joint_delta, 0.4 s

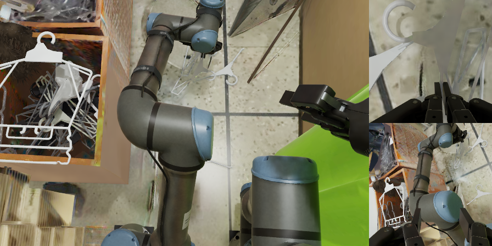R joints -1 -95 10 29 -63 -78, 255 -155 741, 46 48 -75, -22 -75 -62, 50. L joints -98 -136 -65 -74 92 -179, 725 -22 58, -8 5 -100, 18 98 4, 5. Camera 74 0 1211, 30 3 -95, 5 -100 -2

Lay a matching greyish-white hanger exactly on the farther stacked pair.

R500500500500500500499 L531357754430481417495
